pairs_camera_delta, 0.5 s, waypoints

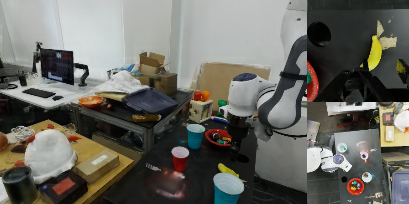R 335 219 755, 11 88 47, -50 46 -73, 48. Camera 588, 1 -94 -35

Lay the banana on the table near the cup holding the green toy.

position x=+0 y=-1 z=-1 rotation rx=+0.3 ry=+0.1 rz=+0.0 grip=-1
